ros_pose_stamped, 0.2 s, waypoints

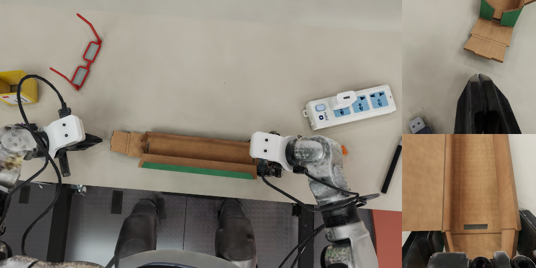R 261 -95 12, -3 68 -73, 100 2 -2, 51. L 245 217 38, 27 -67 -69, -92 -39 2, 0. Camera 132 -12 852, 19 3 -98, 14 -99 0
right_pose: {position: {x: 0.2610, y: -0.0952, z: 0.0121}, orientation: {x: -0.653, y: -0.663, z: -0.248, w: 0.269}}
right_gripper: {position: 0.0509}
left_pose: {position: {x: 0.2447, y: 0.2173, z: 0.0380}, orientation: {x: 0.768, y: -0.507, z: 0.321, w: 0.225}}
left_gripper: {position: 0.0000}

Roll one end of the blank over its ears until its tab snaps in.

right_gripper: {position: 0.0429}
left_pose: {position: {x: 0.2489, y: 0.2113, z: 0.0199}, orientation: {x: 0.769, y: -0.500, z: 0.333, w: 0.220}}
